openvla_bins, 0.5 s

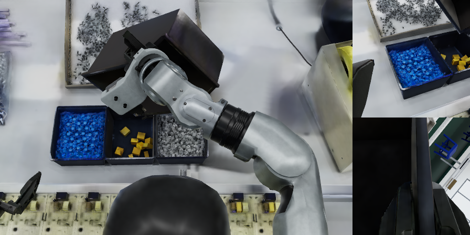R -77 -113 716, -38 -37 85, -63 -57 -53, 8. L -277 89 701, 37 -67 64, 93 30 -21, 82. Camera 882, -1 -45 -89

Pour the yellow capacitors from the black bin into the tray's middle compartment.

137 124 128 121 128 146 0 128 128 128 128 128 128 255
